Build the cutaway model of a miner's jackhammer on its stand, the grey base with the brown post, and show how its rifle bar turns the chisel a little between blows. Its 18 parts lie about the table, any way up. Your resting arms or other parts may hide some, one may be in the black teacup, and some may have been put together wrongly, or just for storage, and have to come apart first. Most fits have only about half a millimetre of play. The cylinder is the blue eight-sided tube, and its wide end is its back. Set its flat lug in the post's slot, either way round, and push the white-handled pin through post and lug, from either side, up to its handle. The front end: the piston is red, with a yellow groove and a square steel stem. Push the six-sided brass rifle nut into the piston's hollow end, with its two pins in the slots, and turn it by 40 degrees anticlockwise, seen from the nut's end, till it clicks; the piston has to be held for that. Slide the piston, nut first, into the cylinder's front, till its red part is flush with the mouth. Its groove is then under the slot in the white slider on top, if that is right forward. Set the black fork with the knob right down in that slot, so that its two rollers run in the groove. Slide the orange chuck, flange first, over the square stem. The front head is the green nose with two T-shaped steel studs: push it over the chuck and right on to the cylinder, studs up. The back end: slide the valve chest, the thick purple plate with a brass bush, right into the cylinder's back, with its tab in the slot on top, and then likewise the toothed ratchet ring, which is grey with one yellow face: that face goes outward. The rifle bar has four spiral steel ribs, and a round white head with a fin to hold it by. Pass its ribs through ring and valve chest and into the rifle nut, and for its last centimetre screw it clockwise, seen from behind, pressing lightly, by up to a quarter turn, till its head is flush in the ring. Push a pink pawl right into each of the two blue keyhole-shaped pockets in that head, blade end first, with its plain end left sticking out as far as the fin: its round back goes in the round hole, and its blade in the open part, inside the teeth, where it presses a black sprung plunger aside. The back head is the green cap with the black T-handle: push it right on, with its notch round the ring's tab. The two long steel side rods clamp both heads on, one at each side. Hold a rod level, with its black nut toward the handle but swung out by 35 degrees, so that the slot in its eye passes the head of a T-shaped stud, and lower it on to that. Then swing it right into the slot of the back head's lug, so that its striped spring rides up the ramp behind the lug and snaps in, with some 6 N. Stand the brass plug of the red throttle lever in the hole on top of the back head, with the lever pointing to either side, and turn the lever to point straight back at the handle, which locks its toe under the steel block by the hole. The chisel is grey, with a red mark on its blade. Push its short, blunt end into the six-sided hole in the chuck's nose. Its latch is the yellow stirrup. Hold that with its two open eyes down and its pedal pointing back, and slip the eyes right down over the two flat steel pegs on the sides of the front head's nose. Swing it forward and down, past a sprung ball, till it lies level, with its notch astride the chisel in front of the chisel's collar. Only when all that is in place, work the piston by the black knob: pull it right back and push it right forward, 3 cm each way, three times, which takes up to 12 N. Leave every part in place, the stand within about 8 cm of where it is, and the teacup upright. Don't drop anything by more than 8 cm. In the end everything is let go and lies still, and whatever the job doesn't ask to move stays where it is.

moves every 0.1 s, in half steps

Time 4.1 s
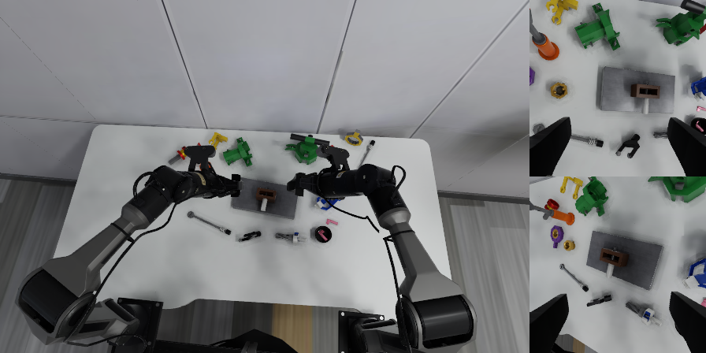C567 R522693318450584523587549508100 L468694321531589533595471489100

R519516490505480487500 L531538491506500512474
R539532480508458473500 L562576481511500525474
R548542476512440464500 L589600471516500530460
R550544478511434459500 L599604469522500530472
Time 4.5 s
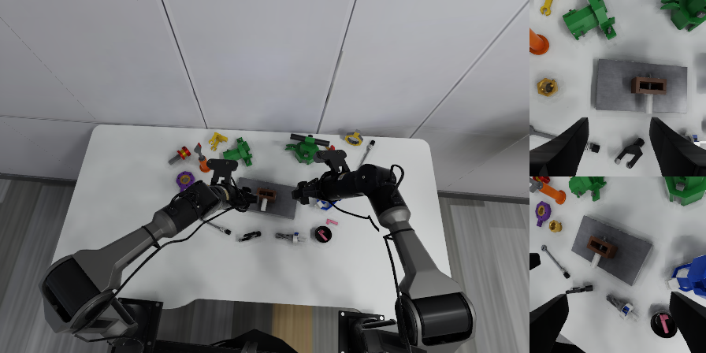C567 R525696316456588519588539526100 L476704317521591536598483486063

R547540484514434458500 L604596468527504525477
R543532491513434460500 L606590466528506521489
R541526499513432460500 L574554480522504511495
R536522502513430462500 L542518495514500503500
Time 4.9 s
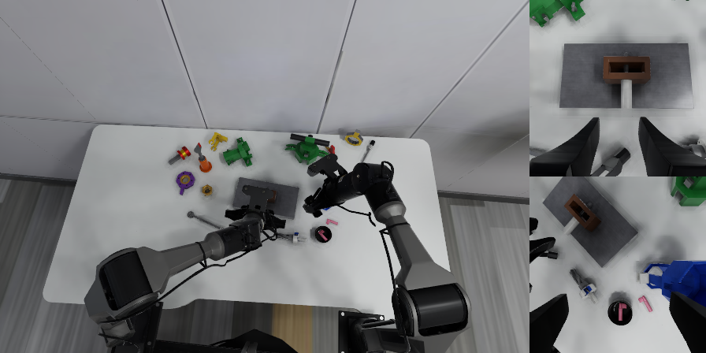C567 R534703314472596510576515563100 L491722310508588547598501482041

R534520506511430461500 L517494506507498497500
R533518507511432461500 L508488510
R530516513509432461495 L506490508
R531514515507432461495 L505492505
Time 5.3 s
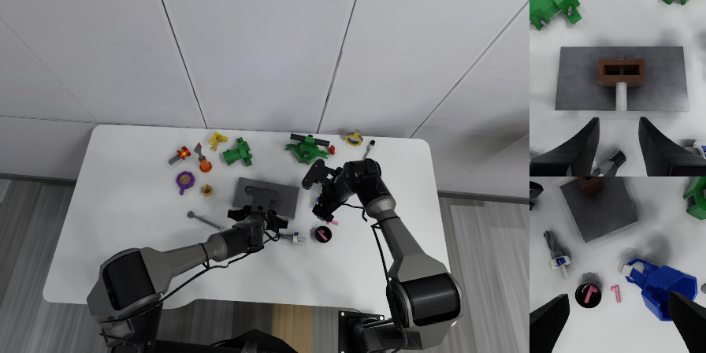C567 R538707314487599508553501585098 L493722310508587548598501482041

R529510519507430461500 L505492505
R528508521507430461500 L503494505
R525506524505432460500 L503494505
R523504526505432460500 L503494505
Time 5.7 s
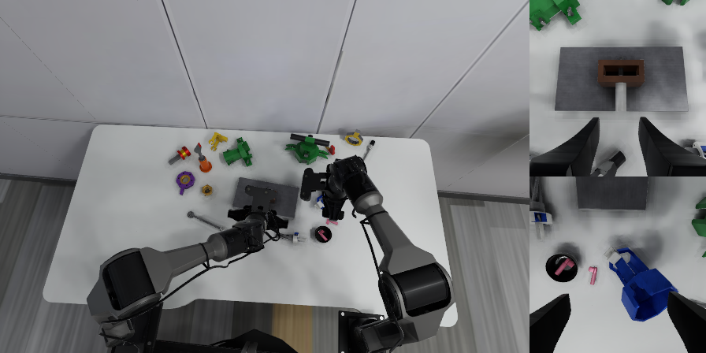C567 R543709318507599509510490599095 L493722311508587549598501482041

R521502527503432460500 L503494505
R518500529503432458500 L503494505
R514500530503434458500 L503494505
R512500529501434457500 L501496504
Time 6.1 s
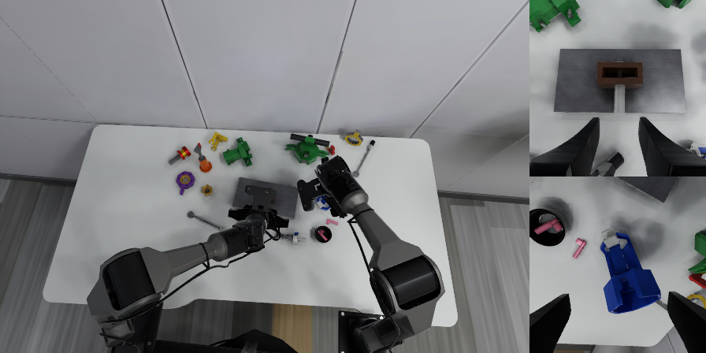C567 R546710322524596515471492595095 L493721311509587549598500482041

R509502525501434459500
R508504520499432459500
R505504513500454471500
R504502509499474485500
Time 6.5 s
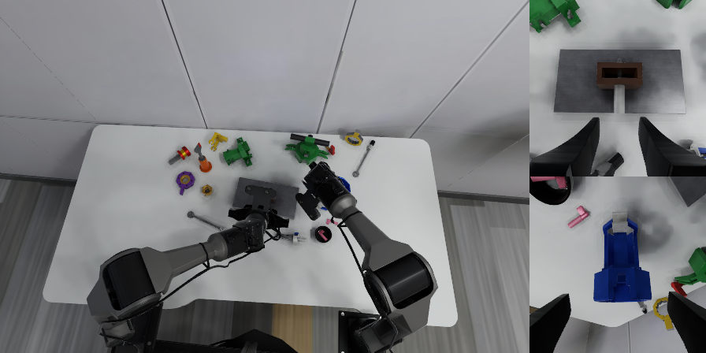C567 R547711324535590524442501581095 L493721311509587549598500482041

R503500507501490494500
hold
hold
hold
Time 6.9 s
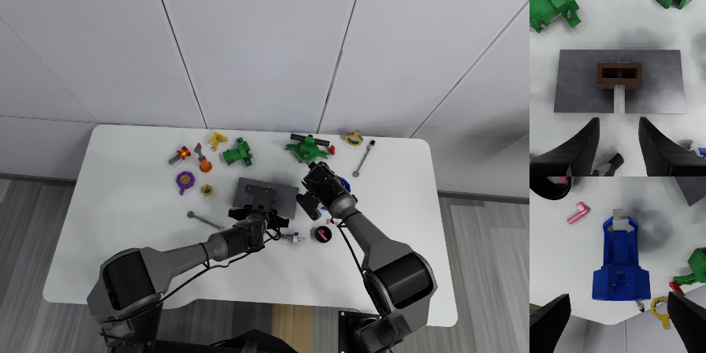C567 R547711325536590525440502580095 L493721311509587549598500482041

hold
hold
hold
hold
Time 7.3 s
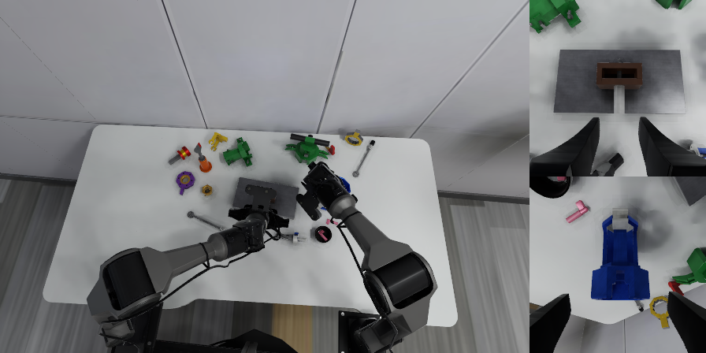C567 R547711325536590526439502580095 L493721311509587549598500482041

hold
L502514511500500500486
L504528519500500500486
L502526517500500500493
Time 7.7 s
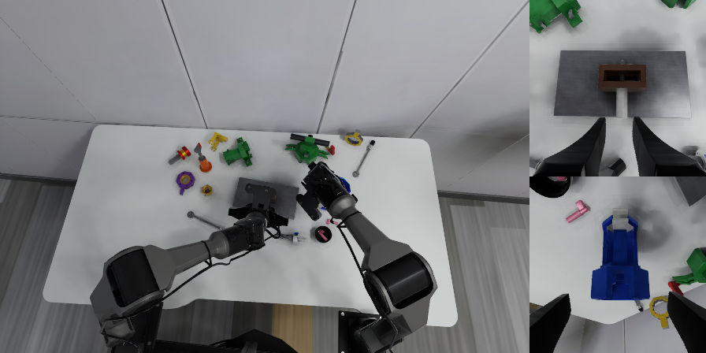C567 R547711325536590526439502579095 L493723313508587549598501483028

L506528518
L509526516
L510526519
L508518512499502496500
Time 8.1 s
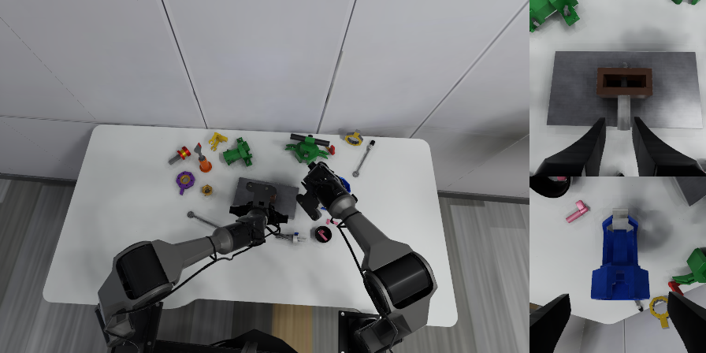C567 R547711325536590526439502579095 L493728316507587549599501483028

L508512508
L508512508
L508514508
L506516508
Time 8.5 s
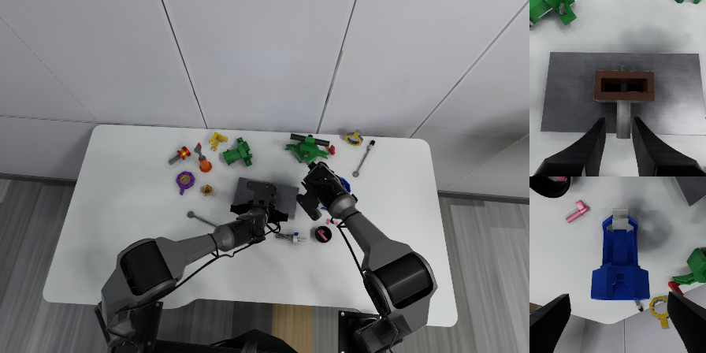C567 R547711325536590526439502579095 L493730317508587549598500483028

L506516508
L508516508
L507510506
L507504504
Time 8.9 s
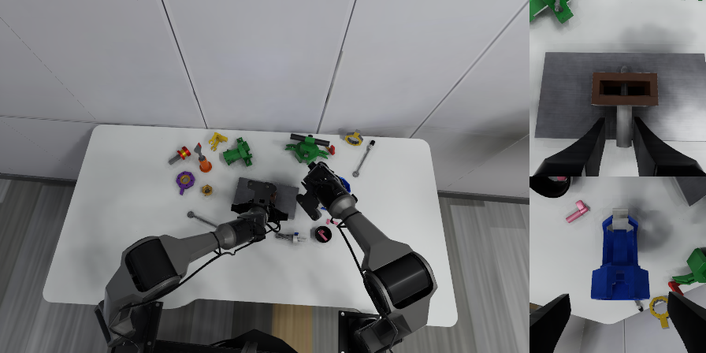C567 R547711325536590526439502579095 L493732318508587549598500483028

L506500501
L506500499
L504500499
L506500499
L504500499
L504500499
L504502499
L504502499
L504502499
L504502499
L504502499
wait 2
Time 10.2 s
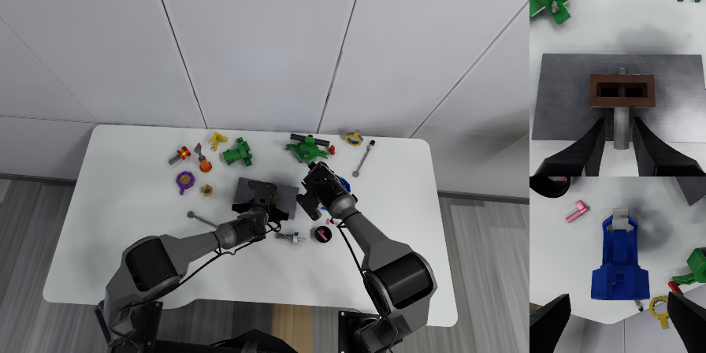C567 R547711325536590526439502579095 L494732319509587549598500482028

hold
L500500498500500500472
L500500498500500500472
L498500498500500500486
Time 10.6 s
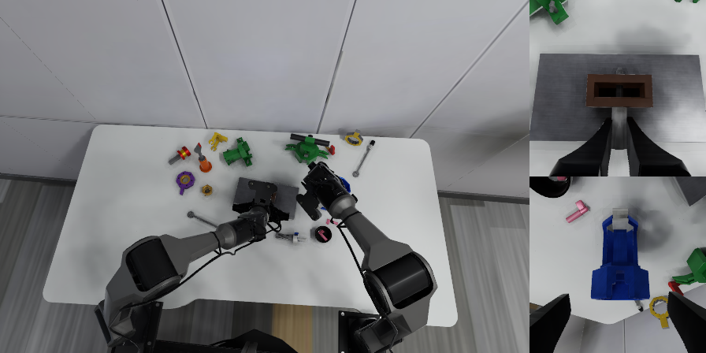C567 R547711325536590526439502579095 L495732318510587549598499482014

L496500499500500502487
L496500499500500502487
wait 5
L497500495
L498500491
L497500485
L496500481
L493500476
L494500474
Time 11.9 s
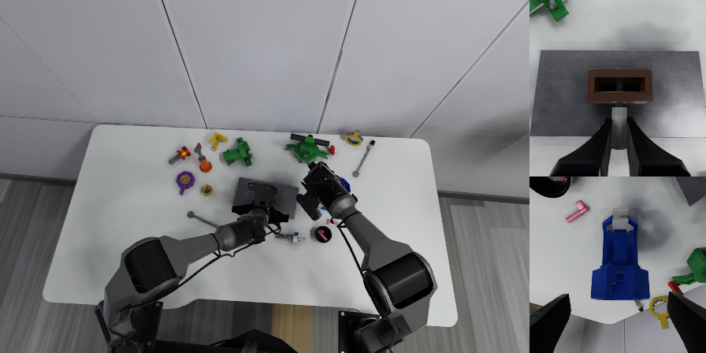C567 R547711325536590526439502579095 L494732317510587549598499482013

L492500472
L492500470
L493500476
L493500476
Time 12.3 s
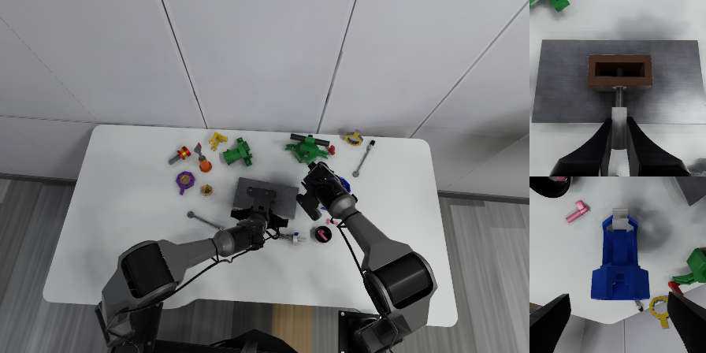C567 R547711325536590526439502579095 L494732313510587549598499482013

L493500476
L494500480
L495500476
L494500474
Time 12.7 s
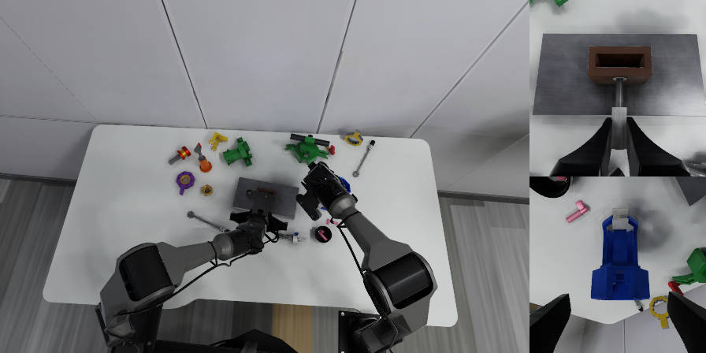C567 R547711325536590526439502579095 L493732311510587549598499482013

L495500478
L493500476
L494500474
L495500478
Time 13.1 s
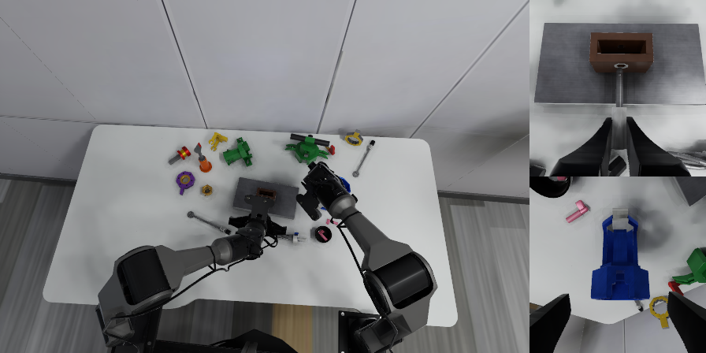C567 R547711325536590526439502579095 L492733308509587548598499482013

L497498479
L497494477
L498492481
L498492481
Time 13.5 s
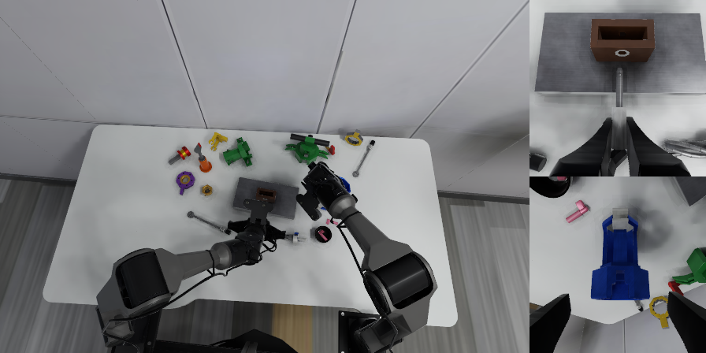C567 R547711325536590526439502579095 L492733305509587548598499482013

L497492479
L498492483
L498492483
L498492481
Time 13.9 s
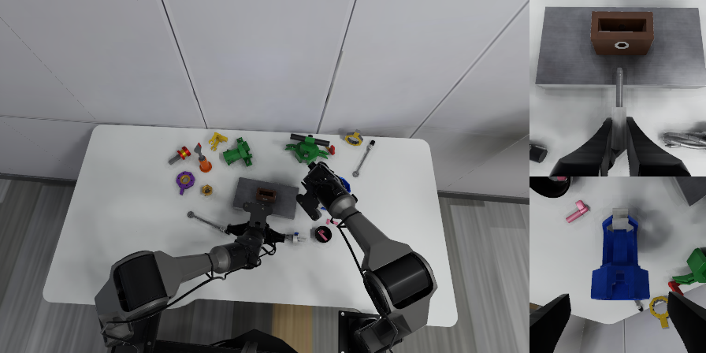C567 R547711325536590526439502579095 L491733303510587548598499482013

L496494481
L496494481
L494494480
L496494483
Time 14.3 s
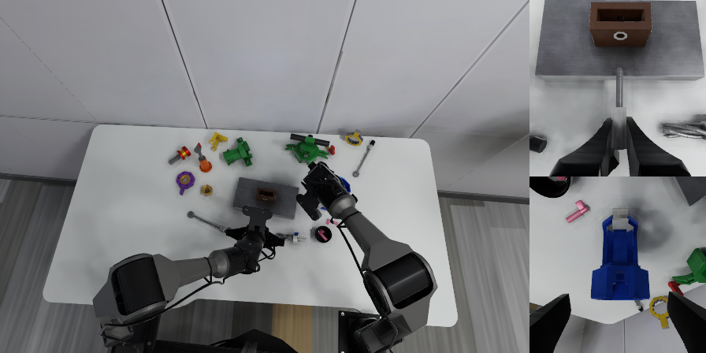C567 R547711325536590526439502579095 L491733300510587548598499482013

L496494489
L495492493
L495492495
L497492497
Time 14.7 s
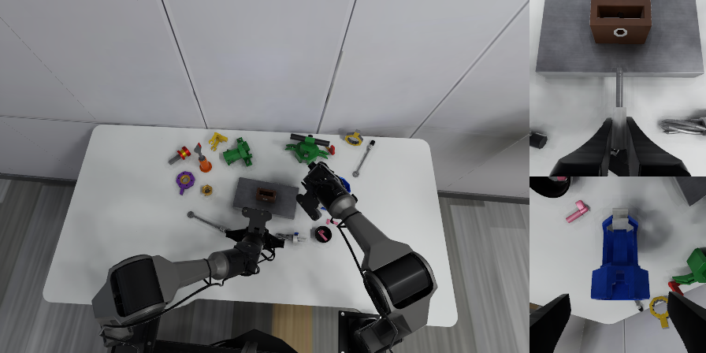C567 R547711325536590526439502579095 L491733299510587548598499482013

L497494497
L497494497
L497494497
L497494497
L497494497
L498494498
L498496498
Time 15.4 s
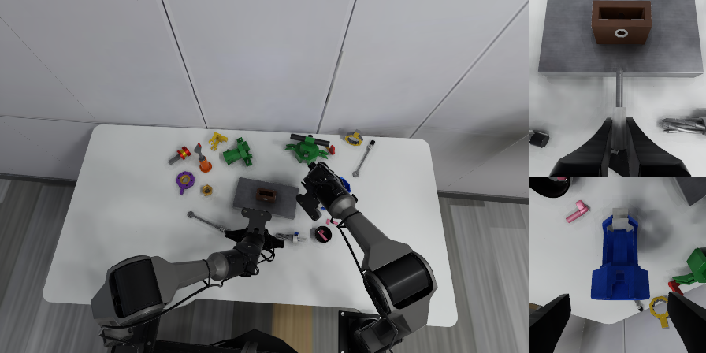C567 R547711325536590526439502579095 L491733299510587549598499482014

hold
hold
hold
R507516506500500500484
R515532514502500500484
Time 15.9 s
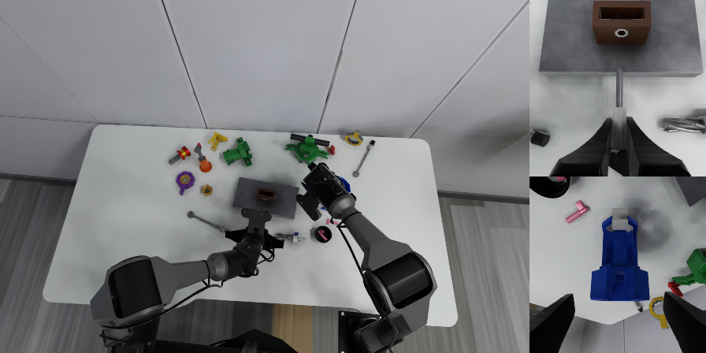C567 R547712325536590526439502579084 L491732299510587549598499482014

R513528513502500500493
R517528514
R517526516
R519526515
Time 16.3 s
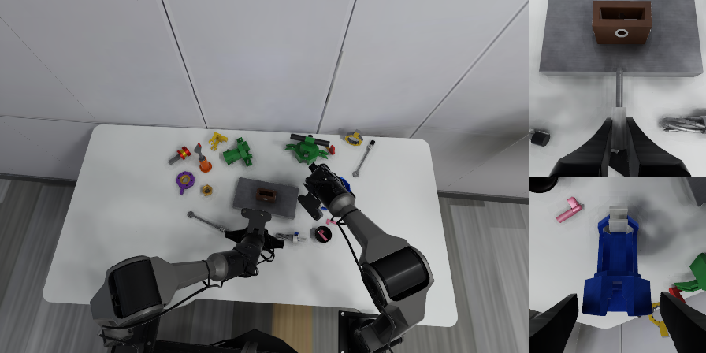C567 R549717327536590527438502578080 L491732299510587549598499482014

R514520511
R512516509
R511514507
R513516507
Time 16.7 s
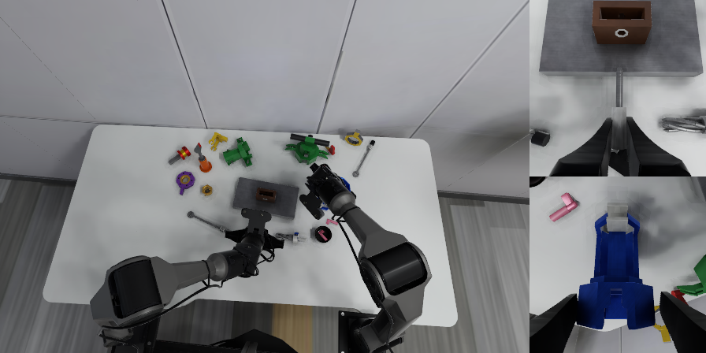C567 R550719328535590527437502578080 L491732299510587549598499482014

R513518507
R513518507
R511518507
R509512504
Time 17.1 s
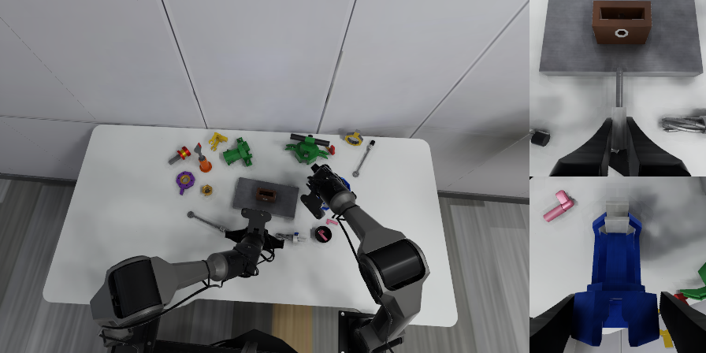C567 R551722329535590527437502578080 L491732299510587549598499482014

R508506502
R508502502
R508500502
R506500501
R506500501
R506500501
R506500501
R506500501
R506500501
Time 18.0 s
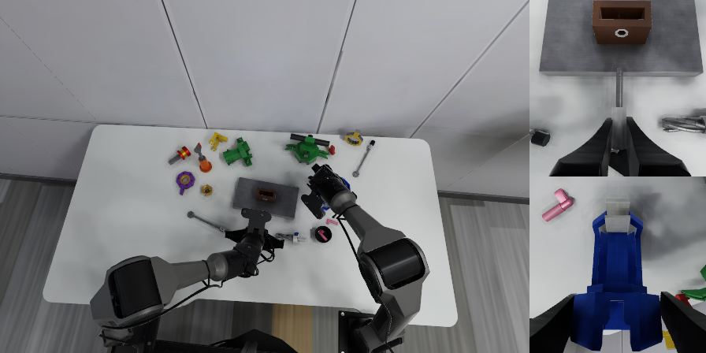C567 R552722329536590526438501579080 L491732299510587549598499482014

hold
hold
R500500500502500500460
R500500500502500500460
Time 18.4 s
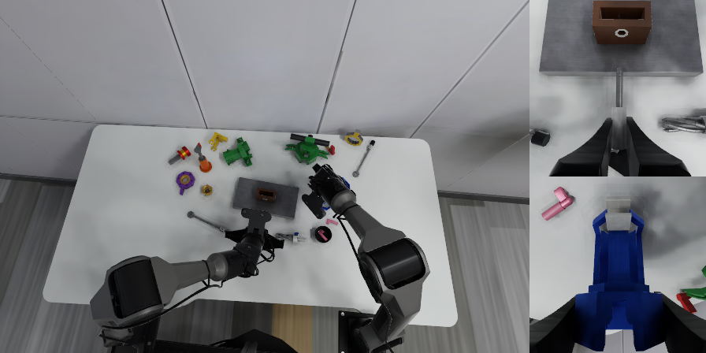C567 R552723329536590527439501579067 L491732299510587549598499482014

R500500500502500500460
R500500500502500500460
R500500502502500500460
hold
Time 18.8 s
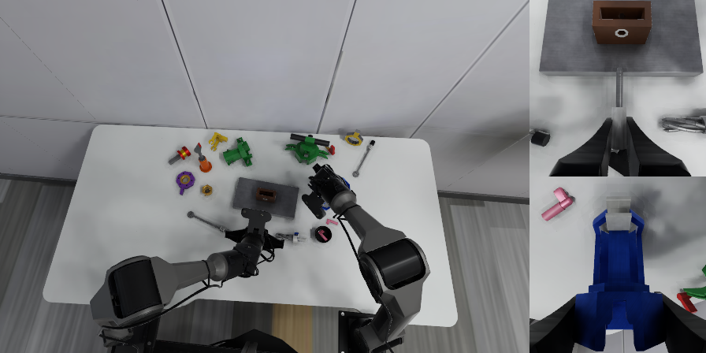C567 R552723329536589527439501579067 L491732299510587549598499482014

hold
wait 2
R494472499499504504490
R490442498498506508490
R464434494494518525490
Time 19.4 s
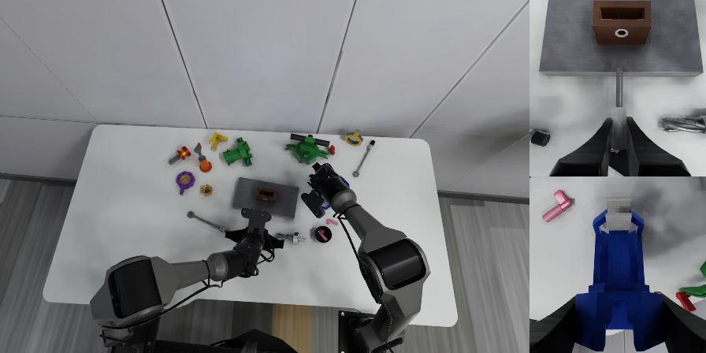C567 R551720329534591525441500580067 L491732299510587549598499482014

R443434489492530543490
R423444485489536557490
R410454482486536562490
R404460482486534564490
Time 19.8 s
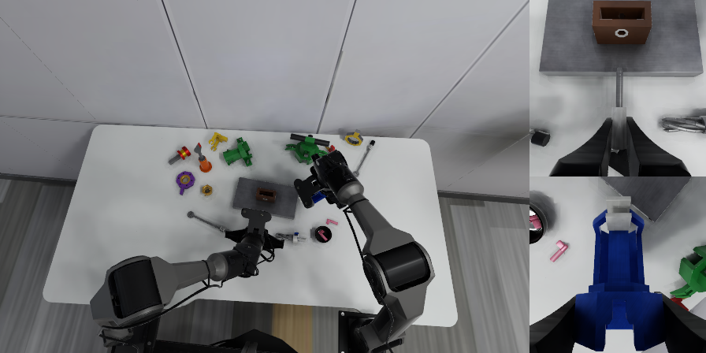C567 R540715328512598514460492591067 L491732299510587549598499482014

R399464483487534565490
R399468485487532567490
R396472487485532568490
R393472492487534569490
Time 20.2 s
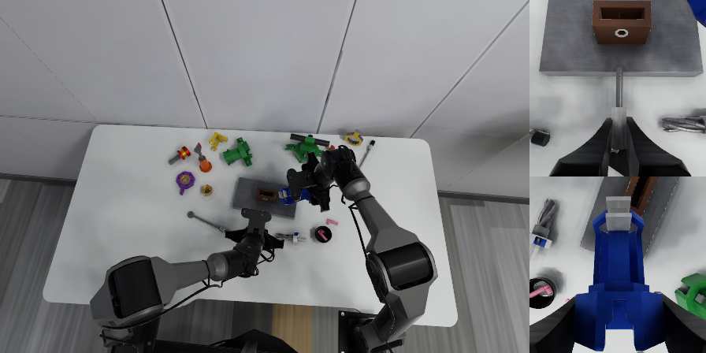C567 R528714324485599506478491597067 L491732299510587549598499482014

R393474494487534569490
R398482498487536567490
R403488503487538567490
R423500507490534555490
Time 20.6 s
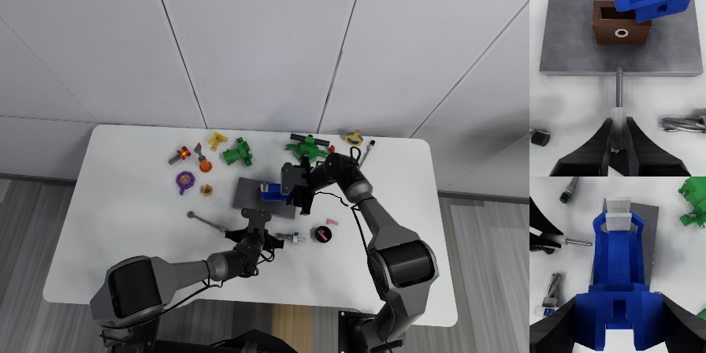C567 R512715322452588504505498600067 L491732299510587549598499482014

R438508513494530546490
R460500514500520529490
R477488513502510517490
R486482509504504511490
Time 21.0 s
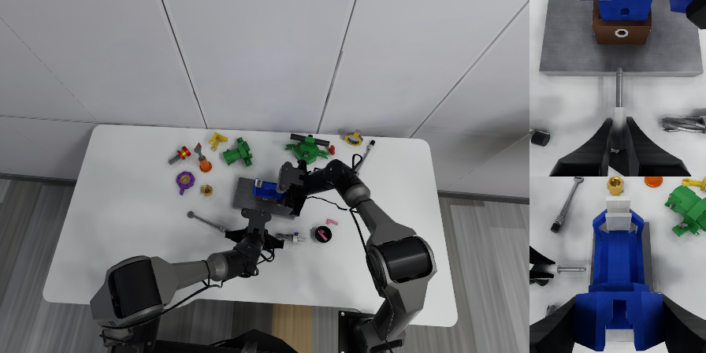C567 R507718323442581509516501599067 L491732299510587549598499482014

R487480505502500509490
R487480505502500509490
R487480505503500507490
R487480505503500507490
R487480505502500509490
R487480505502500509490
R487480505503500507490
R487480505503500507490
R487480505503500507490
R487480505503500507490
R487480505503500507490
R488480506503500507490
R488480506503500507490
R488480506503500507490
R488480506503500507490
R488480506503500507490
R488482506503500507490
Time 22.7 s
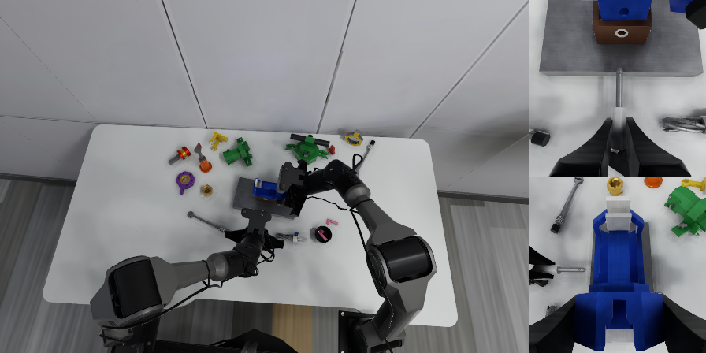C567 R507718323442581509517501599067 L491732299510587549598499482014

R488482506503500507490
R491482504503500507490
R491484504
R493484505
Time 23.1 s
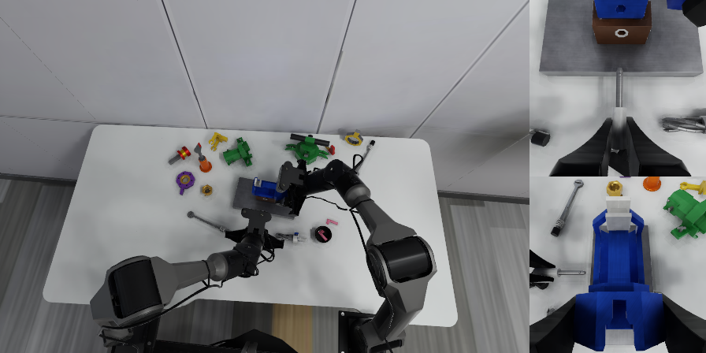C567 R506717324441580509517501599067 L491732299510587549598499482014

R493486503
R493486503
R493486503
R493486503
R493486503
R493486503
R495488503
R495490503
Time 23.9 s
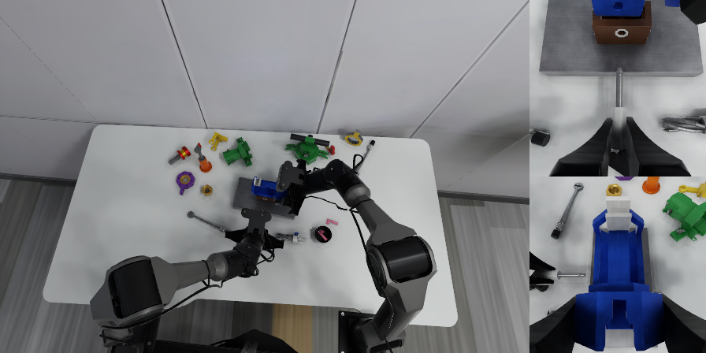C567 R506717324440579509517501599067 L491732299510587549598499482014

R498490502
R498492500
R498492500
R498492500
R498492500
R498492500
R498492500
R498494500
R500494500
R500496500
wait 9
R505502503498500498490
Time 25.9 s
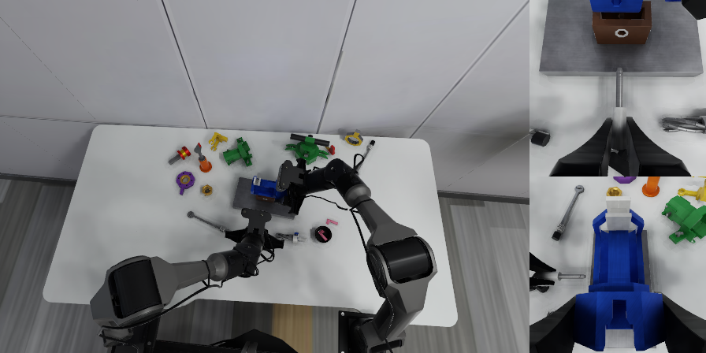C567 R505716324439579510517501599067 L491732299510587549598499482014

R509504504499502496490
R509506504
R508514500
R506514499
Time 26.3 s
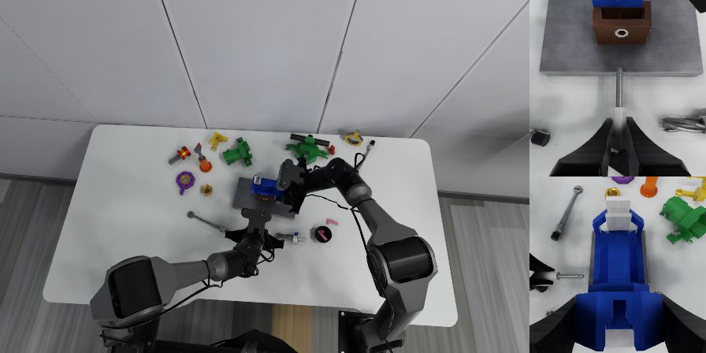C567 R506715325439579510517501599067 L491732299510587549598499482014

R506516499
R506516499
R506516499
R506516499
R506516499
R504516499
R504512499
R502510498
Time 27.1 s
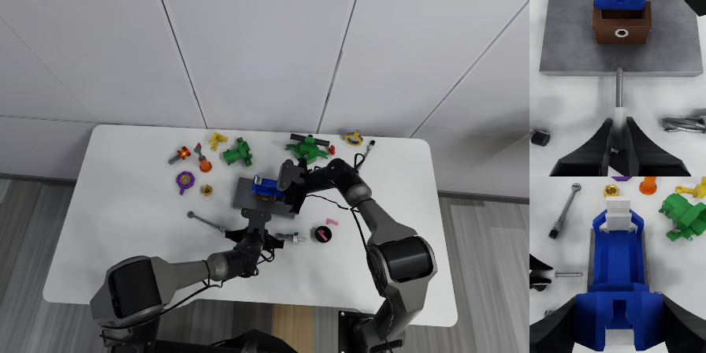C567 R506716325440579510518501598067 L491732299510587549598499482014

R502508498
R502508498
R502508498
R502506498
R500506498
R500506498
R500506500
R500504500
R500504498
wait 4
R502502498
hold
R500500500
R500500500
R500502500
hold
R500504500
